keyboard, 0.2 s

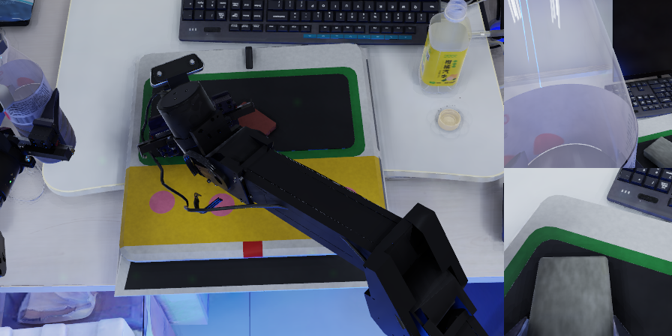R -144 816 583, -31 55 77, 93 -1 37, 52. L -318 678 519, 23 2 97, 97 -1 -23, 58. Camera 939, -5 86 51, 100 6 0

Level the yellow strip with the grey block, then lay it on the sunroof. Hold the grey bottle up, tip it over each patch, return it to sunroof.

R> a1 x35 L> x41
